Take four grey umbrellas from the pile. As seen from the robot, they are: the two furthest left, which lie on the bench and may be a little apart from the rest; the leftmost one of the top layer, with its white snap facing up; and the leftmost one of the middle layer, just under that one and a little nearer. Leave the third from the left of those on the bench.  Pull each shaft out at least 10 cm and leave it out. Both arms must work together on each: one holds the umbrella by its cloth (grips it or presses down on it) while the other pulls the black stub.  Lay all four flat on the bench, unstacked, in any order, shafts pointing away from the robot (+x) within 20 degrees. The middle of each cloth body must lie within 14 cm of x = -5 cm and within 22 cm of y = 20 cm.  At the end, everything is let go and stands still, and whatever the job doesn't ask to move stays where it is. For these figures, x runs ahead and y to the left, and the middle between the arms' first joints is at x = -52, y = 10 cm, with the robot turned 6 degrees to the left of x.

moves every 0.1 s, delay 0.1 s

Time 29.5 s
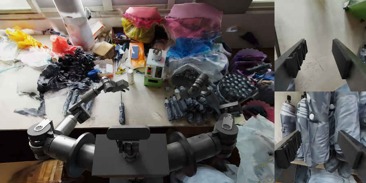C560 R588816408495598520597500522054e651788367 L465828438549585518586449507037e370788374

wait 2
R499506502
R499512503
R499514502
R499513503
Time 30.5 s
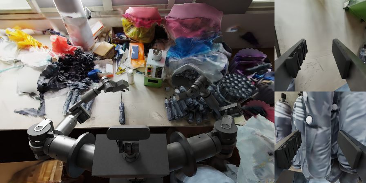C560 R588824410495598521597500523054e652791363 L465828438549585518586449507037e370788374

R499513503499499500500
R499513503
R500510502
R500508501
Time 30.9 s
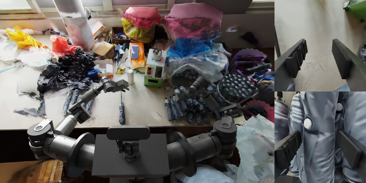C560 R587830412495598520597500524054e652793361 L465828438549585518586449507037e370788374

R500505501
R500503500
R500502500500500500460
R500501500500500500460
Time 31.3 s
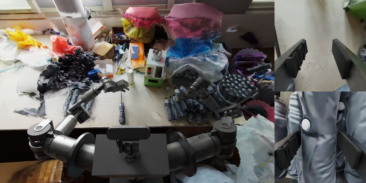C560 R587832412495598520597500524051e652793360 L465828438549585518586449507037e370788374

R500500500500500500460
R500500500500500500460
R500494499500500500460
R501488499
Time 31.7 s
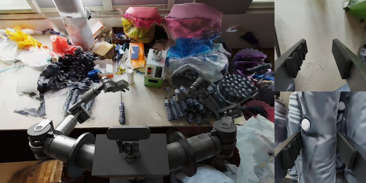C560 R587831412495598520597500524047e652793360 L465828438549585518586449507037e370788374

R500486499
R500486498
R500486498
R500486498
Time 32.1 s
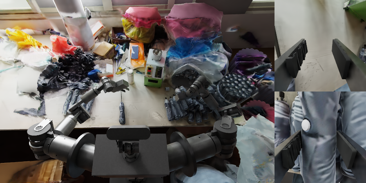C560 R587826411495598520597500524047e651792362 L465828438549585518586449507037e370788374

R500486497
R501486497
R500492499
R500498500e496504499
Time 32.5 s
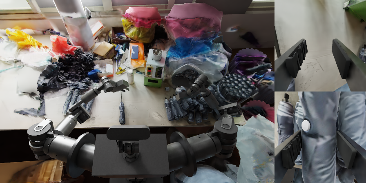C560 R588820410495598520597500524047e650790364 L465828438549585518586449507037e370788374

Re496504498
hold
hold
hold
